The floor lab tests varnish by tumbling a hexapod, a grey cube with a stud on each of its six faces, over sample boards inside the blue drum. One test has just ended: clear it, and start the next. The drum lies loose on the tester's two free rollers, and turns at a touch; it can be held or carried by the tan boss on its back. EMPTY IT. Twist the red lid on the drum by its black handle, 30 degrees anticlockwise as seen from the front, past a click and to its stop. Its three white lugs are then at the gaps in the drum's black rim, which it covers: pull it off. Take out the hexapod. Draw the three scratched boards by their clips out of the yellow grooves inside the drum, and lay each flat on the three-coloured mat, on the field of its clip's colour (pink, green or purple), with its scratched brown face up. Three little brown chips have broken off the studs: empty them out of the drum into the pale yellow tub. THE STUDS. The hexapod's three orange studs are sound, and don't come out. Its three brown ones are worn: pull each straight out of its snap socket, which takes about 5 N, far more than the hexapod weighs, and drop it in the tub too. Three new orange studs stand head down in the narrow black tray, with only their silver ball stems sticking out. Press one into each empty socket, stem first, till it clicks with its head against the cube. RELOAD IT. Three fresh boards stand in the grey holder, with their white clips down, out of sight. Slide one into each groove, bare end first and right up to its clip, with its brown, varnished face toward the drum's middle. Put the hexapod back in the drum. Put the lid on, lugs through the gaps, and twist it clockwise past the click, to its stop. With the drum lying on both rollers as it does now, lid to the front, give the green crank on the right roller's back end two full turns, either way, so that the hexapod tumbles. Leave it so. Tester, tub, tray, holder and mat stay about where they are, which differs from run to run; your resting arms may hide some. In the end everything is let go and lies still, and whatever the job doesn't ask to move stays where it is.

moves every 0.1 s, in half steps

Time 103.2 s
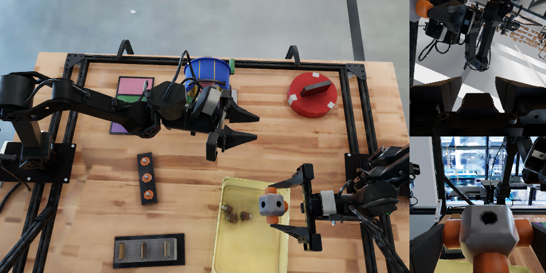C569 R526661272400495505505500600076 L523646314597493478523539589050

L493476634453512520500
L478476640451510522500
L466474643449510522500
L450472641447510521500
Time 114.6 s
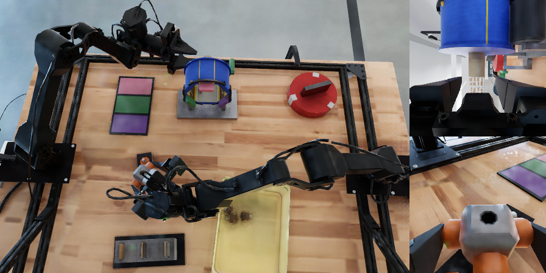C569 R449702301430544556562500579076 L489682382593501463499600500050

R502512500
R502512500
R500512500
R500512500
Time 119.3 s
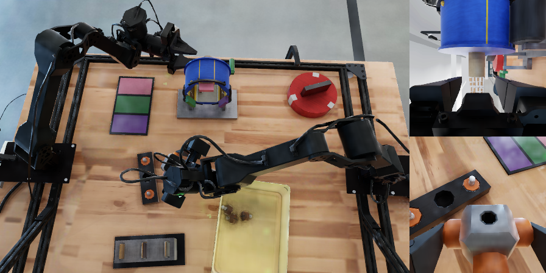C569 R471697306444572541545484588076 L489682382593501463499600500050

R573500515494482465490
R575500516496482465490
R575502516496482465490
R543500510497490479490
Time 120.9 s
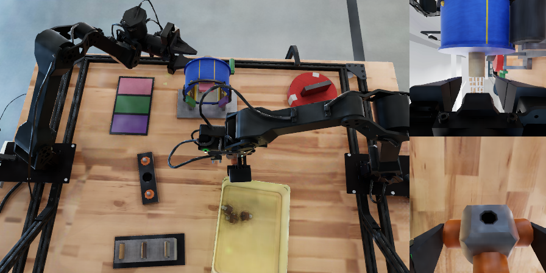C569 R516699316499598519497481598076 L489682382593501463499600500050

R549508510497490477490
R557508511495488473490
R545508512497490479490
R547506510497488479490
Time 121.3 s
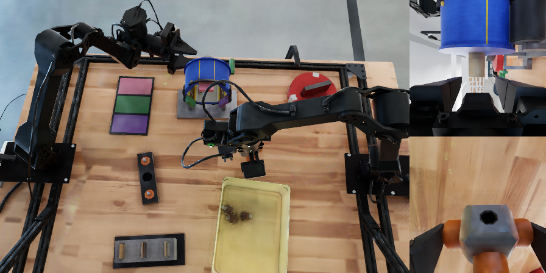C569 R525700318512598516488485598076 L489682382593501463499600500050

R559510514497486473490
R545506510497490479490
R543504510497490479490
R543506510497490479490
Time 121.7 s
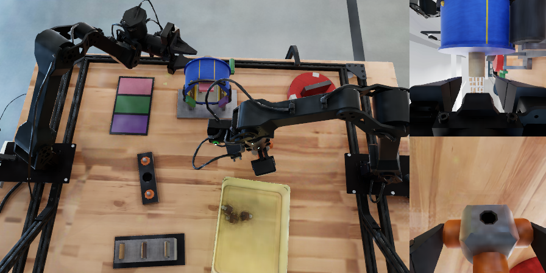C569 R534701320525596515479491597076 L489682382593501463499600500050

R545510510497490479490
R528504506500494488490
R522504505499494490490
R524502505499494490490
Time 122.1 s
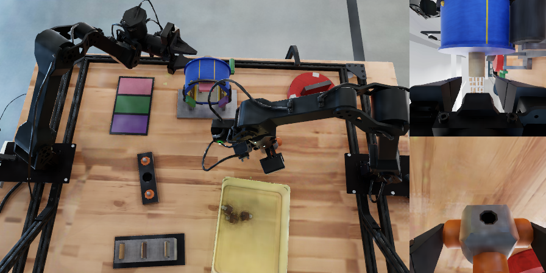C569 R540702321534593515473495596076 L489682382593501463499600500050

R524502505499494490490
R520502505499496490490
R516502504499496492490
R512502503499498494490
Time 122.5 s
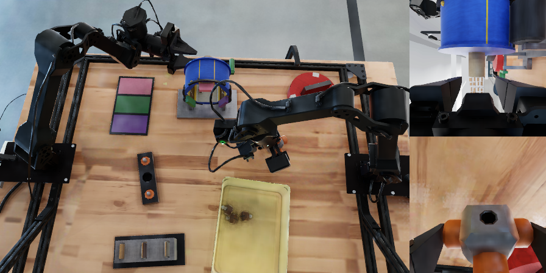C569 R544702322539591515470497595076 L489682382593501463499600500050

R512502503499498496490
R510502501499498496490
R510500501499496496490
R510500503501498496490
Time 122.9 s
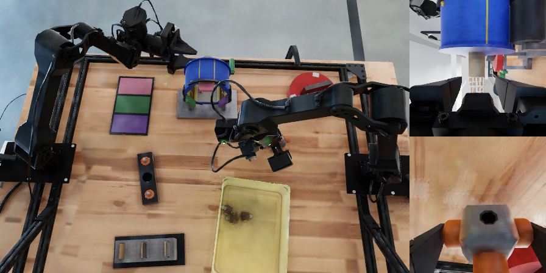C569 R546703323541590515469499595076 L489682382593501463499600500050

R508500501
hold
hold
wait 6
R498512502
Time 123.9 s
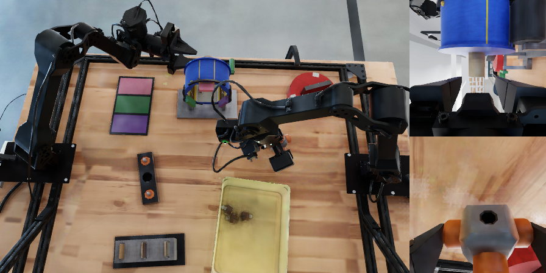C569 R547703323542589515468499595076 L489682382593501463499600500050

R500524500498500502490
R500518500
R500516500
R498518500
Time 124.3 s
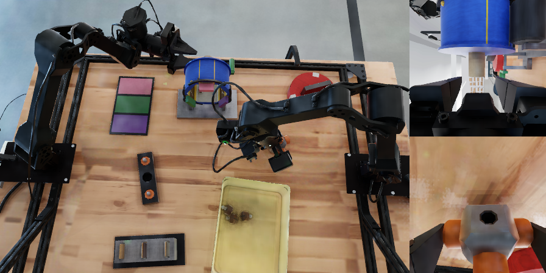C569 R547706323541590515469499595076 L489682382593501463499600500050

R498520498
R500512498
R500504500
hold
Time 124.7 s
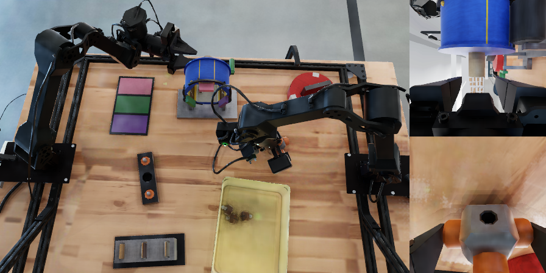C569 R547708323542590515468499595076 L489682382593501463499600500050

R500502500500500502514
hold
hold
hold
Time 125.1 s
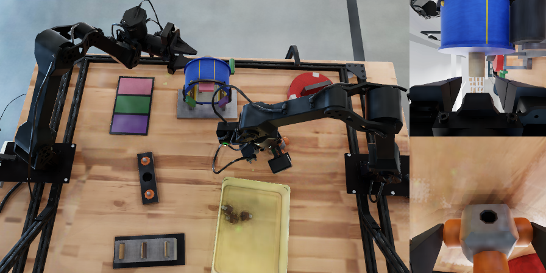C569 R547708323541590515468499595078 L489682382593501463499600500050

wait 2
R500502502497500506500
R500504502494500513500
R502502502491500525500
R496502499490500535500
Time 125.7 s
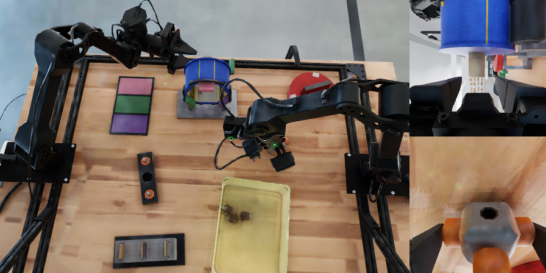C569 R547709323530595510469500595078 L489682382593501463499600500050

R496500499487498539500
R496502501487498539500
R498500500487498539500
R498500500489500539500
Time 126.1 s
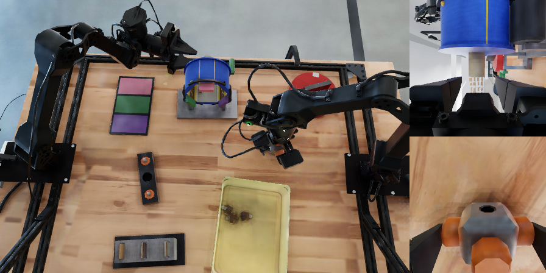C569 R546709323503600501469500595078 L489682382593501463499600500050

R498500500489500539500
R498500500487498539500
R496498499487498539500
R498498500487498539500
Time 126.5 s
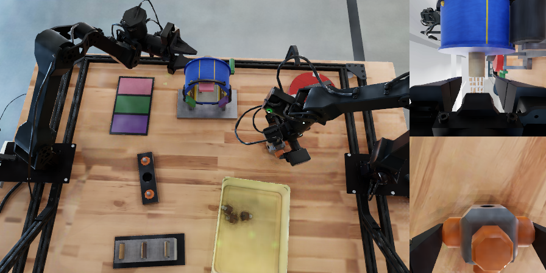C569 R546709323476597492469500595078 L489682382593501463499600500050

R498498502489498539500
R498498502489500539500
R498498500489498539500
R498498498487498539500
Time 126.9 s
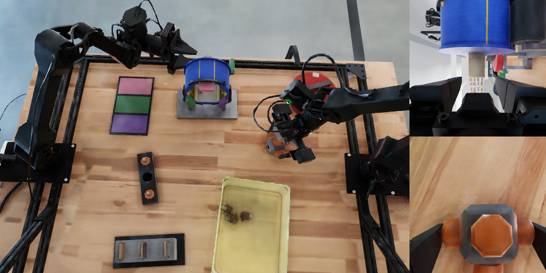C569 R545709322451585484469500595078 L489682382593501463499600500050

R498498500487498539500
R500498500489498537500
R500498500489498537500
R500500498487498539500
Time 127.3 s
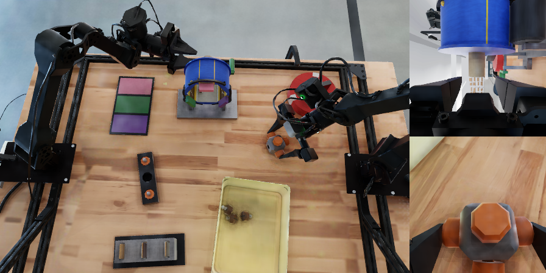C569 R544709322430568477469500595078 L489682382593501463499600500050

R500500498487498539500
R500500498489498537500
R500500498493498521500
R502500498497500508500
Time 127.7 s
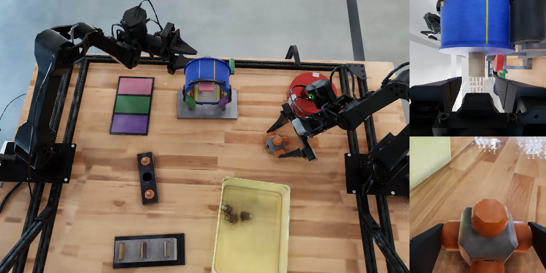C569 R544708322417550474469498595078 L489682382593501463499600500050

hold
hold
hold
hold
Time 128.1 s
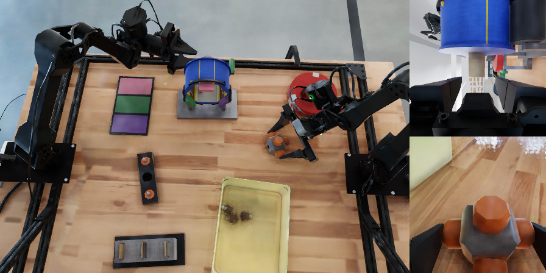C569 R544708322417550474469499595079 L489682382593501463499600500050

R500500500500500500460
R500500500500500500460
R500500500500500500460
R500500500500500500460
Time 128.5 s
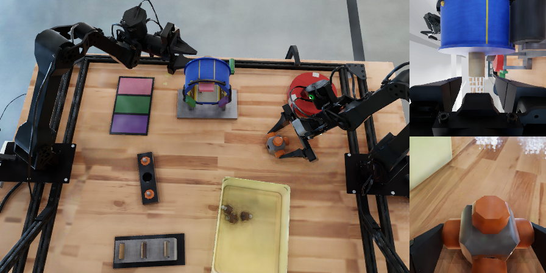C569 R544708322417550474469499595076 L489682382593501463499600500050

R500500500500500500460
R496474499
R492446497
R467448488500498500490
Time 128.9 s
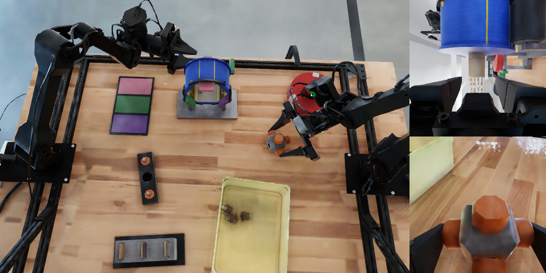C569 R543703321418550473469500595076 L489682382593501463499600500050

R446464477
R442474479502498498490
R440478478
R436480478502498498490
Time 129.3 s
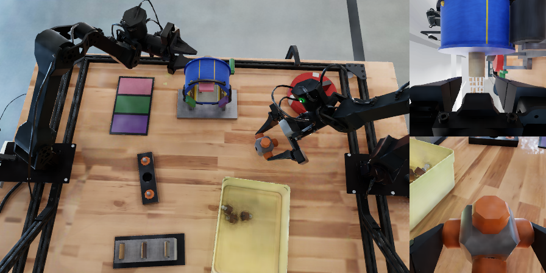C569 R531698317419552473467499595076 L489682382593501463499600500050

R431478475
R456486484
R458488485502498500490
R444484481500498498490
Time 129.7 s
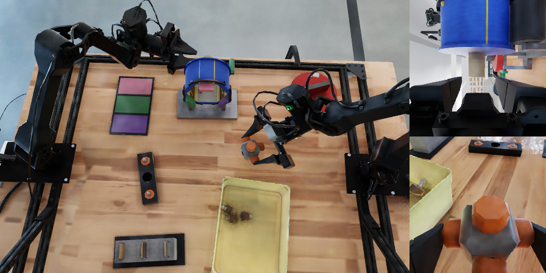C569 R521696313420553472466498594076 L489682382593501463499600500050

R431480475502496498490
R456486482
R456488482
R444488481
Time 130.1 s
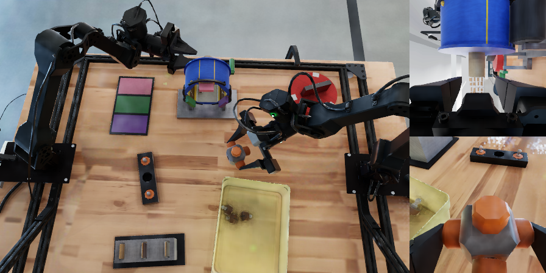C569 R511694309421555472465498594076 L489682382593501463499600500050

R431482473500498500490
R458488485
R456492484
R442492479500498502490
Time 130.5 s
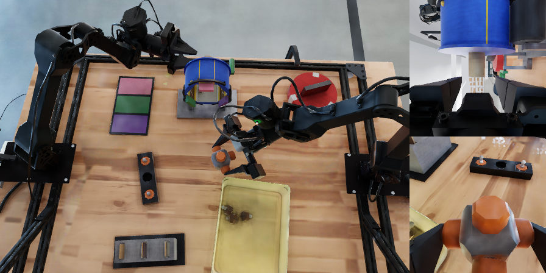C569 R500693306422555471464498593076 L489682382593501463499600500050

R429486473
R458490483
R458492485
R442496479500498502490
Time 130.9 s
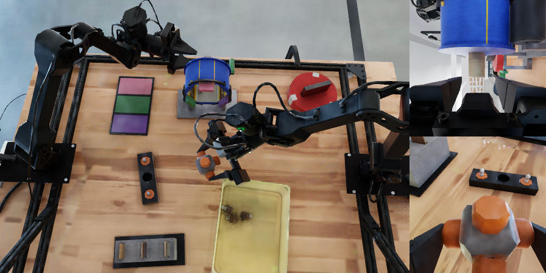C569 R490692302422555471464498593076 L489682382593501463499600500050

R427492473
R429494473
R429494475498500504490
R429496473
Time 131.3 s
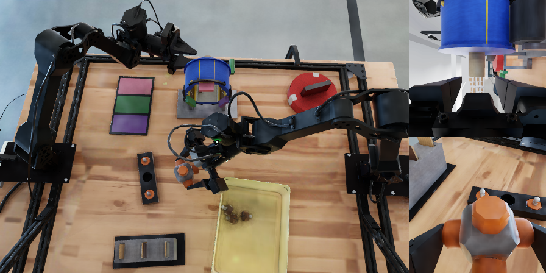C569 R476692297421554470463498593076 L489682382593501463499600500050

R458498485
R457496487499498504490
R444498479
R435496476498498504490
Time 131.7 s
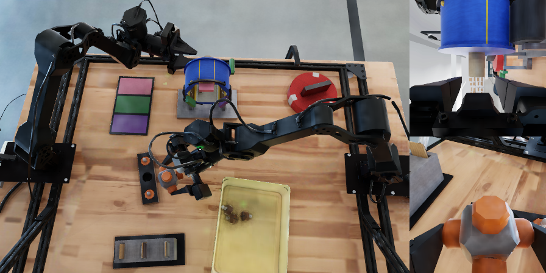C569 R465693293421552468462498592076 L489682382593501463499600500050

R456496482
R465498488
R466498486499500504490
R466496486
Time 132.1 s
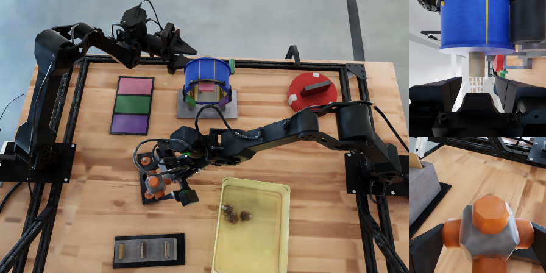C569 R458693290420551468462498592076 L489682382593501463499600500050

R473498491
R479496493
R483496494
R485496494
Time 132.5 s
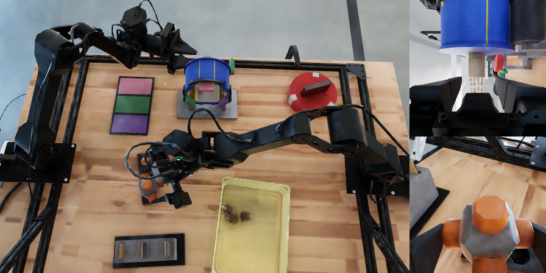C569 R454693289420551468462498592076 L489682382593501463499600500050

R486494496
R489496495
R491498495498500502490
R488496497
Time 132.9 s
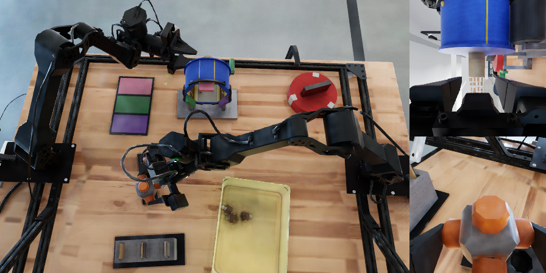C569 R452694288420551468462499593076 L489682382593501463499600500050

R490496497
R494496497
R498496498
hold
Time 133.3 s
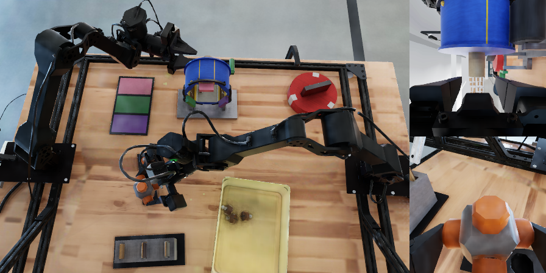C569 R451694288420550468462499593076 L489682382593501463499600500050

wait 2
R500506500
R500512498
R502516500
R502518498
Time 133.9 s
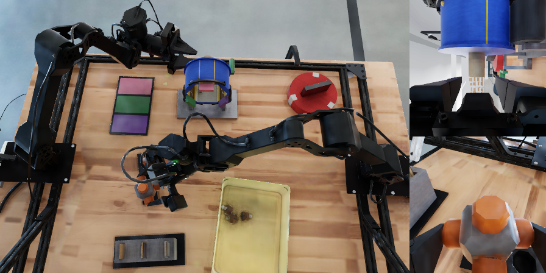C569 R451696288420550468462499593076 L489682382593501463499600500050

R500518500
R498520498
R498512500
R500512500
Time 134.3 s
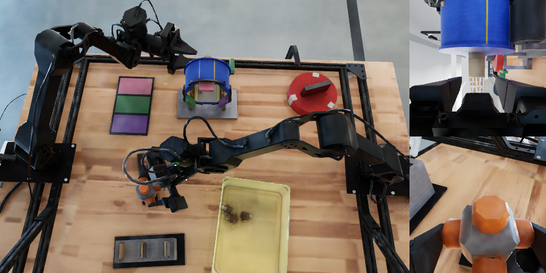C569 R451699288420550468462499593076 L489682382593501463499600500050

R500514500
R500512500
R500512500
R498514502
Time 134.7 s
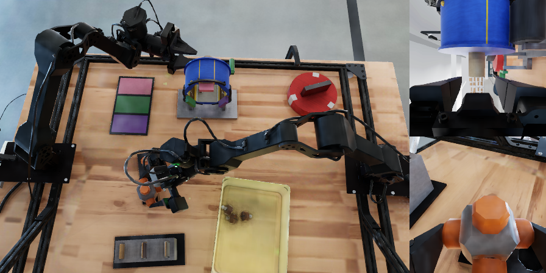C569 R451702288420550468462499593076 L489682382593501463499600500050

R498512500
R500512500
R500514500
R500514502
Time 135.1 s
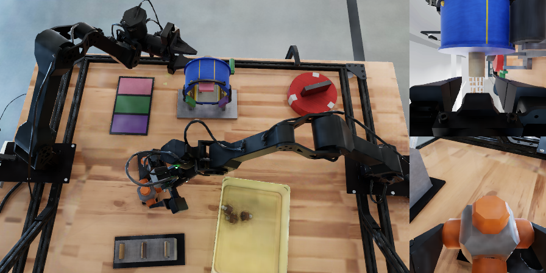C569 R451704287419549468462499592076 L489682382593501463499600500050

R500506498
R500510500
R502514500
R500514502
